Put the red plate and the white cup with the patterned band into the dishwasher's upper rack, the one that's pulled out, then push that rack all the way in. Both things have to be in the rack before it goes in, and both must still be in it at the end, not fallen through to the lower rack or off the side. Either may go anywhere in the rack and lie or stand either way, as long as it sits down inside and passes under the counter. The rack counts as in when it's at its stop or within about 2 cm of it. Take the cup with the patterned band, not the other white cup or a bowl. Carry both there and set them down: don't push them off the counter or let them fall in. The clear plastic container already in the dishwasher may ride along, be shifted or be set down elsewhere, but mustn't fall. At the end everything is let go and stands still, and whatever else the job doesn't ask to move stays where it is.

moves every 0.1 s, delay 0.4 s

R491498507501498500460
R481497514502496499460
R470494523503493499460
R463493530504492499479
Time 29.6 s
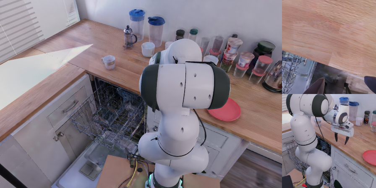C545 R545700446497600501598504480083e528582339

R460492535504492499492
R470494528503495499500
R471494529503495499500
R470494531503494499500
R466493534504493498500
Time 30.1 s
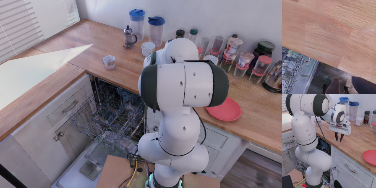C545 R537699451498600504599503488030e527582341

R472494529503495498500
R471494530503495498500
R470494532504494498500
R466493535504493497500
R471495529503495498500
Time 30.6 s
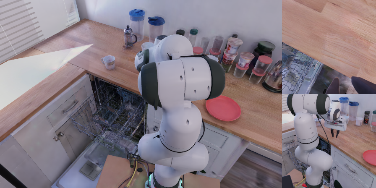C545 R524697460498600509600503497030e527583345

R469495530503494498500
R468495532504494498500
R465494536504493498500
R471495530503495498500
R470496531503495498500
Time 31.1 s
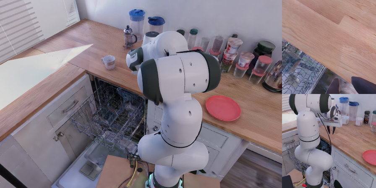C545 R513695468498599513600501506030e526583351

R468496533504494498500
R464496536504493498500
R469497531503495499500
R468497532503494499500
R467497534504494498500
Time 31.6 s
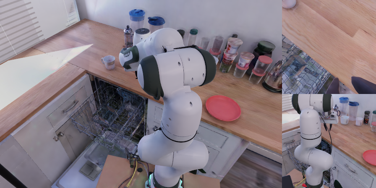C545 R501693477499599517599498516030e526585358

R463496537505493498500
R469498531504495499500
R467498532503495499500
R467498534504494499500
R462498537504493498500
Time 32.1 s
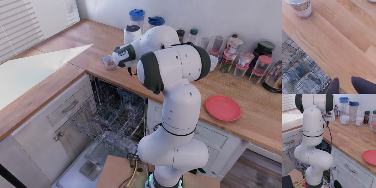C545 R490691486499598521597495525030e525587366

R469499531503495499500
R467499532503495499500
R467499534503494498500
R463499537504493498500
R469499530503495498500
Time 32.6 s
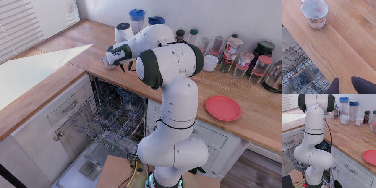C545 R477691496498597526594493534030e524591375

R468500531503495498500
R468500532503495497500
R464499535503494497500
R471500530502495497500
R470501532502495497500
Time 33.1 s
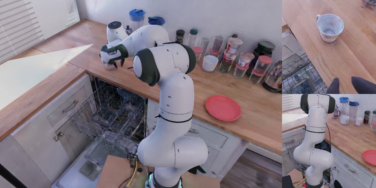C545 R465690505496595531590490543030e521597384

R472501532503494497500
R472500532503494497500
R477500528502494497500
R481500526502495496500
R485500523502495496500
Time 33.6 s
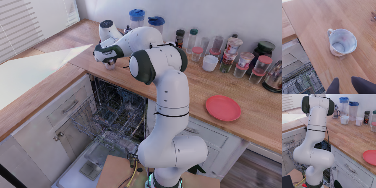C545 R453690514495594534586487549030e517603392

R487499521502496496500
R489500518501497497500
R492499516501497497500
R494499515501497497500
R495499514501497496500
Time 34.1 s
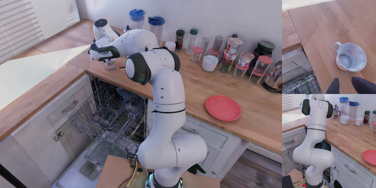C545 R444690521493593537583485554030e513610398

R495500513501497496500
R495500512501498496500
R497500510501498497500
R499500509501499497500
R502499507501499497500
